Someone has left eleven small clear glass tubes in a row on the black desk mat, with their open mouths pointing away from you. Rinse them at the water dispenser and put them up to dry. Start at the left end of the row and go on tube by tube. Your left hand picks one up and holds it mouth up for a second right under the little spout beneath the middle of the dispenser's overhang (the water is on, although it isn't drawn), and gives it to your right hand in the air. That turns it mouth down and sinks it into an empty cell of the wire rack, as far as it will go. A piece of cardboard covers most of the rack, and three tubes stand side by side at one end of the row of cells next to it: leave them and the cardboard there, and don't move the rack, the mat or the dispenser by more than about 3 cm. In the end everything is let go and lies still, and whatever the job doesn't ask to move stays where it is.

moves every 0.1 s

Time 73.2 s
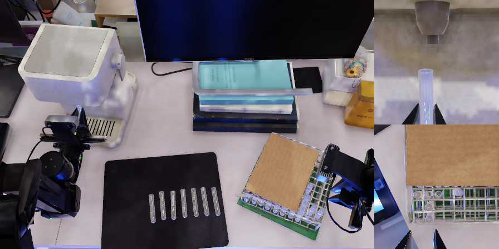C557 R569679321459589518544502590017 L426689387508486599600499492010

L504491500503502500500
L503493500
L502496500
L501498500
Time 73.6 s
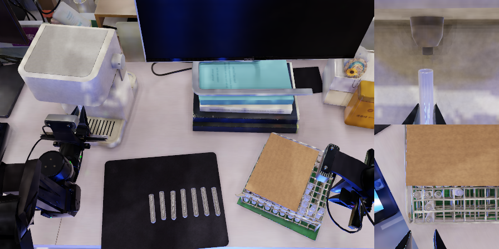C557 R569679321459589518544502590017 L427687387509484598600499490010

hold
hold
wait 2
R496497499499502504515 L499500496498499499500
R493494498498505508515 L499500491496498497500
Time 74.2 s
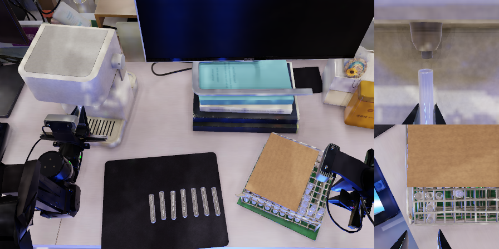C557 R568678321457588518545504589027 L427686386509485598599498490010

R485491498497509513508 L500502482491495495500
R479489498497512516500 L501505476487492493500
R472490499497512517500 L508503472485491491500
R468490501496512516500 L513503469484491491500
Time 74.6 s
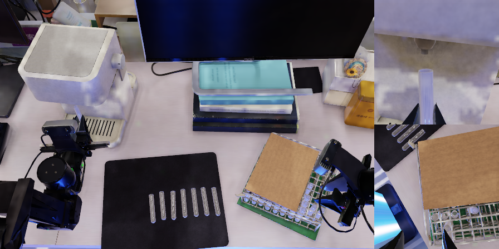C557 R560675320444580521555516582031 L430684376501498600599489499010

R475493502497509512500 L510505477487493493500
R475494503498510512500 L512505480487492493500
R471495503497511513500 L517505477484490492500
R476494503498508511500 L517503481487493494500
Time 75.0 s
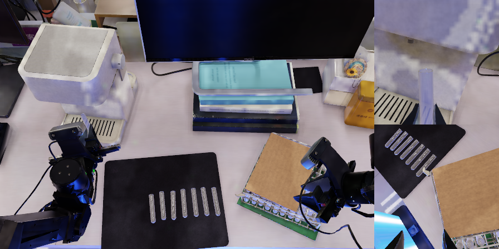C557 R550673320435572525560528575031 L437681367493512599598480509010

R476494505498509512500 L516506482486492494500
R471495505497511514500 L520506481484490493500
R475495505498509512500 L519502484487493494500
R475494506499509512500 L517503484486492495500
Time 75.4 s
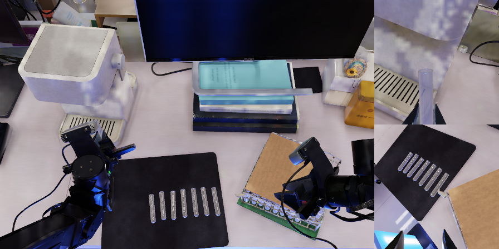C557 R541673321428563530563539567031 L446679361487527596595474520010

R471495506498510514500 L521503482484490494500
R476495506499509512500 L519502485487492495500
R476494508499510513500 L518504485486491495500
R472494508498511514500 L522503483484490494500
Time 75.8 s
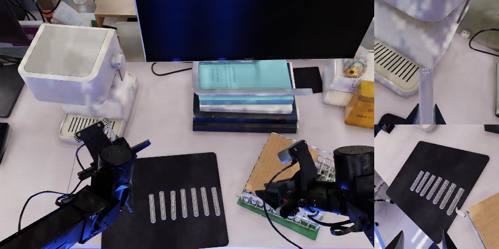C557 R531673322423553536562551559031 L456676356483542589590470532010

R477494508499509511500 L519502485487492495500
R477494510499511511500 L516506483486491496500
R473495511499512513500 L521504482485490496500
R478495510500510512500 L518503485488492497500
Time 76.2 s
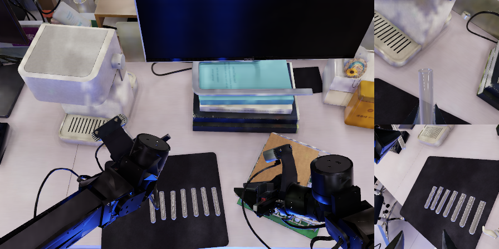C557 R521673323420543542560562551031 L467674351481556580584467543010

R476494512500512514500 L514505485486491496500
R470495512499514516500 L516504484483489495500
R465494513498515518500 L518503483482489493500
R466492516498516519500 L515507482480489493500
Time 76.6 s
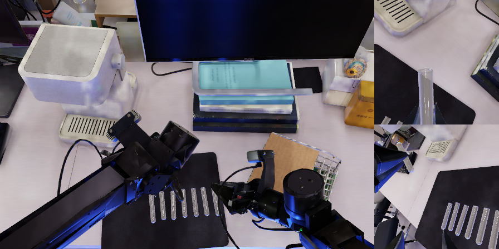C557 R509674326420532551555574540031 L476673348480572566575468558010

R471492516499516520500 L510507483480489493500
R475492515499516520500 L508507484480490493500
R487490511500511514500 L502507488487493497500
R491490509500511515500 L501507489487493498500
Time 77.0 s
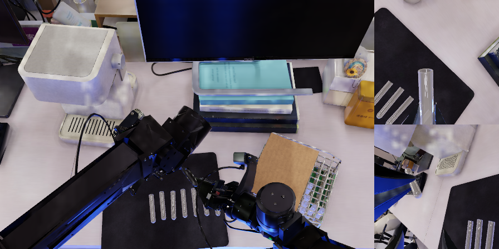C557 R500675330424519561545584530031 L480673344482585550565472571010

R490492509500513517500 L502505490485492496500
R492494507500510513500 L499505491488494497500
R495490508500511514500 L498506490488495498500
R494491508499512516500 L500505492488495498500
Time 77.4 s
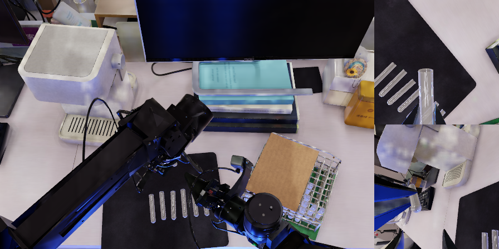C557 R496676332429511570536591522031 L483673343486592537557477579010

R495492506500510513500 L498506493490496500500
R498490506500510514500 L496506492492497501500
R498490507500511516500 L497504493494498501500
R498491506500510514500 L497504494495498502500
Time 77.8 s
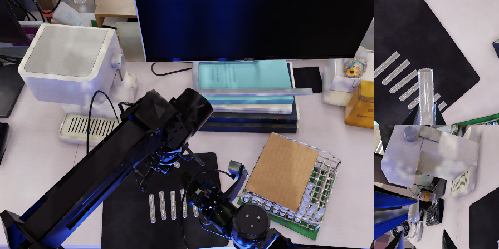C557 R493676333436503577525595517031 L484673341488595530554481582010

R499490506500510514500 L496505495496499503500
R499491506499511515500 L495505496497499503500
R500493504499509513500 L495504497497500503500
R501492504500507510500 L495504497497500503500
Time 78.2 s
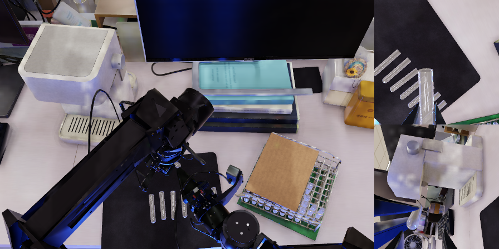C557 R492676335443498582514598513031 L484674341488595529553482583010

R502491503501505507500 L495504496497500503500
R503493502502503504500 L495503497
R503494501502502503500 L497501499
R503494501501502503500 L498501500
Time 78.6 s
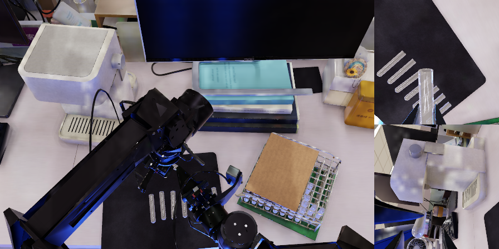C557 R491676335445496583512598513031 L483674340486595527553484583010

R503494501501502503500
R503494501501502503500
R503494501501502502500
R502497500
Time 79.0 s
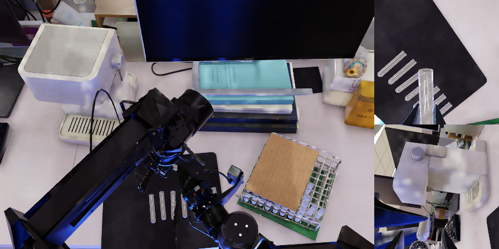C557 R492675335446494584511599513031 L483674340486595527553485583010

R501498500
hold
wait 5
R496500502
R492500505
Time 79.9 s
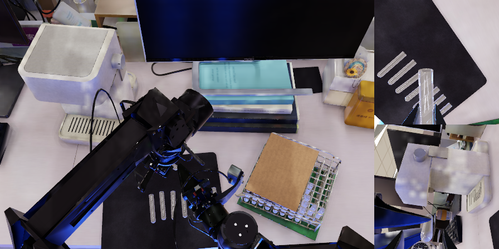C557 R492673336447493584510599514031 L483674340485595527553485583010

R489501506
R490504506
R493505505499500499491
R495505504499500499491
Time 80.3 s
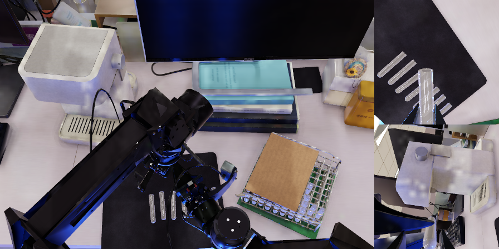C557 R489673338446493584509599515026 L483674340485595527553485583010

R497505502499500499479
R498504501500500499483
R499503501500500499492
hold
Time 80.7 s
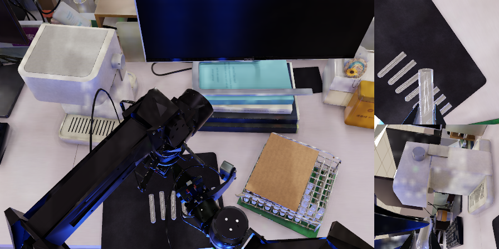C557 R488674338447493584510599514010 L483674340485595527553485583010

hold
hold
R499501500500500499504 L500500500500500500520
L500500499500500500520
L500500499500500500511
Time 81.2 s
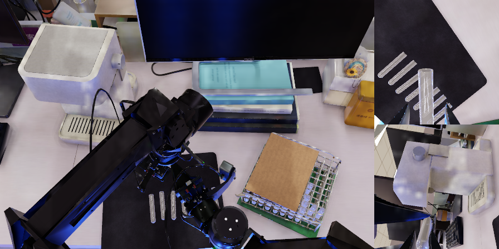C557 R488674338447493584510599514010 L482674340485595527553485583028

L501500500
hold
hold
R502500499500499498500
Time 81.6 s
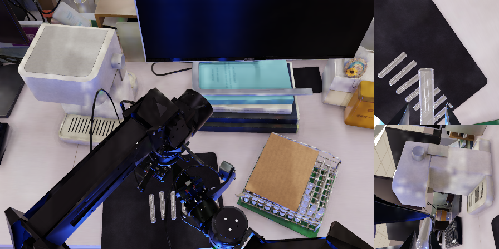C557 R488674338447494584510598514010 L482675340485595527553485583029

R504499497501497497500
R511498494502494492500 L499500501
R517497492503491488500 L497500501500501500500
R526496491503489485500 L495500502500503501500
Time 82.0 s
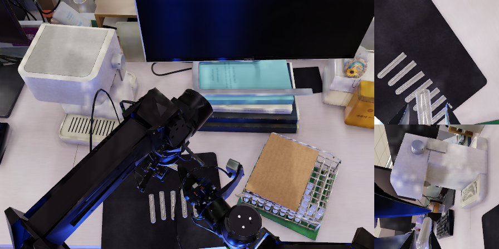C557 R493673336439499580520596517010 L482675341485595527554485583029

R531496489504488484500 L493500502500505501500
R521499492503491489500 L495499501500504500500
R522500493502491488500 L495501501500506500500
R529500492502489485500 L493504499499509501500
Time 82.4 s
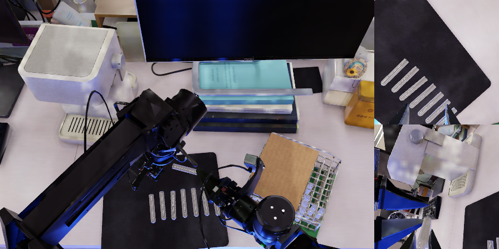C557 R504671333430506572533591524010 L479676341485595527559487580029

R524499495502492489500 L495503499499508501500
R523502494502491488500 L495507496499509500500
R530503493502489485500 L493513493499510500500
R524500495502492488500 L495510495500508500500
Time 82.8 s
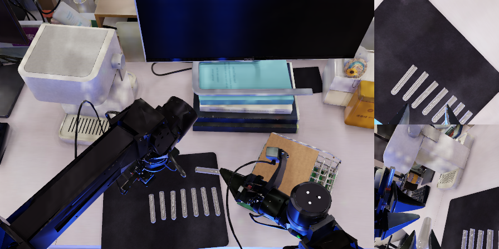C557 R515670332425515565544585530010 L476680339486595527567489573029

R523502494502490488500 L497510495500508500492
R529501495502488486500 L497514492499510500492
R523499497503491489500 L498511493499508500495
R523501495502490488500 L500511493500508499500
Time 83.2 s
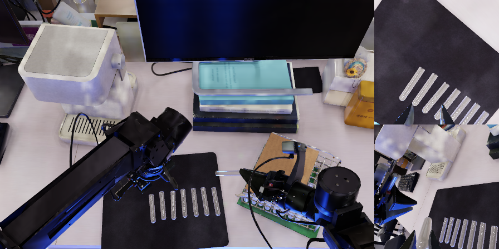C557 R525670331422525557552576538010 L474685337487595527574491566021

R530501495502489486500 L499514491500510500500
R524500496502492489500 L500511493499508500500
R523503494502490488500 L501512494499508500500
R530502496502488486500 L500515491499510500500
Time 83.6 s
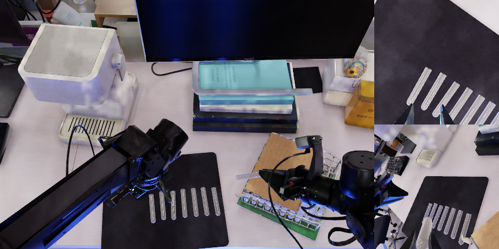C557 R535669331421536550559566546010 L473690334488596527580493559021

R524502497502491489500 L501512492499508500500
R523506493501489489500 L502512493500509499500
R530504495502487487500 L502515491500510499500
R524502496502490490500 L502512493499508500500
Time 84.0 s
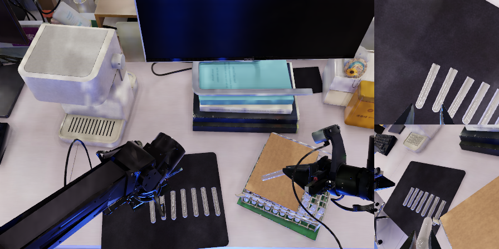C557 R547670331423548542564554555010 L472696330489596527586495550021

R523506493501489490500 L503510495499509500500
R529506495502488488500 L502511494499510500500
R523505495501491491500 L502509494499508500500
R519507494502490489500 L502507496500509500500
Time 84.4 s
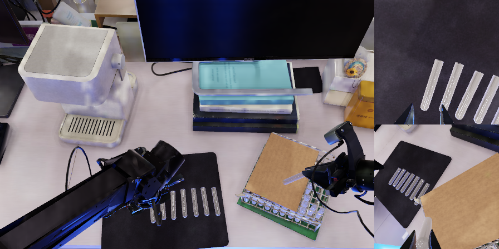C557 R556671331426558535564543564010 L472700329491596527591497542021

R522508496502488486500 L502509496499511500500
R517506497501492490500 L502507497499508500500
R513508495501491490500 L503505498499508500500
R513508497502490488500 L502506498499510500500
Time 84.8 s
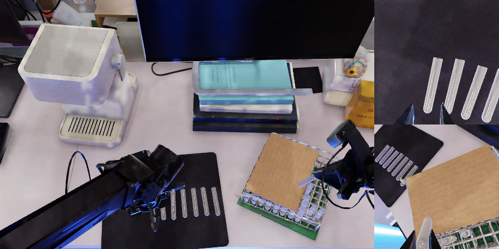C557 R563674331433568529562530573010 L472703328492596527595499532021

R510507497501492491500 L502505497499508500500
R508508496500492490500 L503505498499509500500
R508509497501491488500 L502504499499510500500
R507507497501493490500 L502503498499508500500
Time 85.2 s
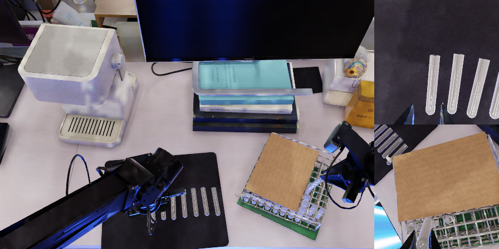C557 R567677331441577524557518580010 L472704327493596526598501521021

R504507496501493490500 L502503498499506500500
R503507496500492489500 L502503499499506500500
R502507497500492490500 L502503499499505499500
R502507497501492490500 L502504499499504499500
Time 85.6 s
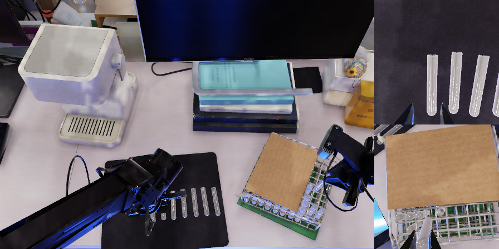C557 R568679331451584521550508586010 L472705327494596526599502516021

R502508496501491488500 L501504499499504500500
R502507497501493490500 L501503499
R501505498500496494500 L501502498
R500503498 L501502498
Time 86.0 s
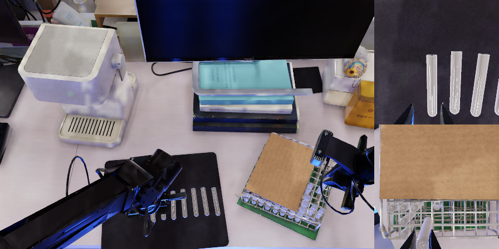C557 R569682330459589519544501590010 L472706327494596526599502513021

R499501498 L501502499
R500501498 L501502499
R499501497 L502501499
R499501497
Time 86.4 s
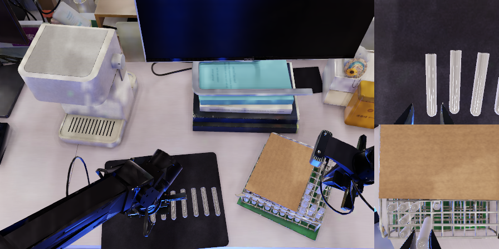C557 R569682330459590518543501590010 L473706327495597526599502513021

R499501497
R499500498
hold
hold
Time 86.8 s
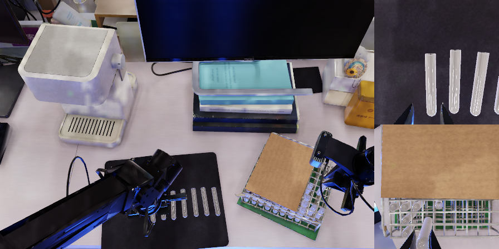C557 R569682330459590518543502590010 L473706327495597525599502513021

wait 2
R500501500
R500502500
R499504500
R499506501
R500508502
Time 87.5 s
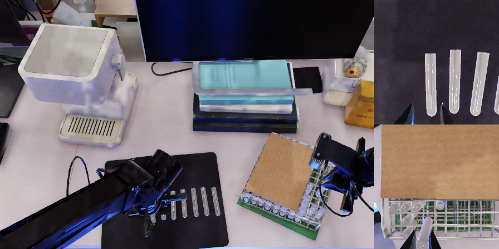C557 R568683329459590517543503590010 L473706327495597525599502513021

R500508502
R500506501
R500505501
R500507501
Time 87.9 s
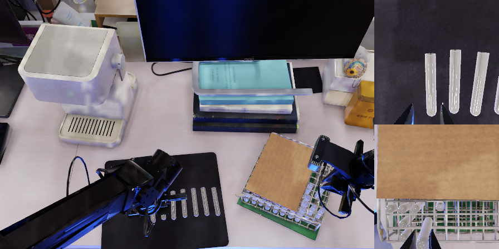C557 R568686329459590517543503590010 L473706327495597525599502513021

R500505501
R500503501
hold
hold
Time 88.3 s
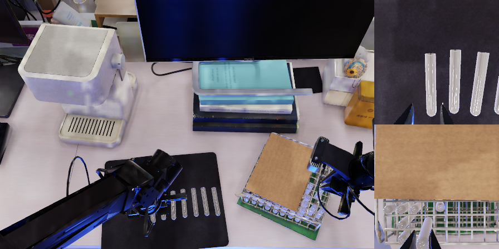C557 R568687329459590517543503590010 L473706327495597525599502513021

hold
hold
hold
hold
R500504500 L500506501
